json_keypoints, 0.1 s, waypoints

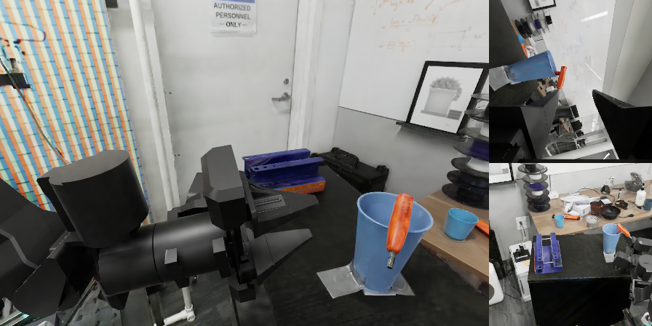R 375 -156 175, 94 -31 11, -18 -19 96, 52. Camera 227 -304 337, 43 80 -43, 88 -48 -1
{"arm": {"points": [261.7, -118.8, 160.9, 381.5, -149.1, 139.6, 368.5, -163.0, 209.5]}}

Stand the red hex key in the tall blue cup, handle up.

{"arm": {"points": [316.6, -138.3, 126.4, 434.8, -172.5, 117.4, 421.4, -184.9, 171.9]}}
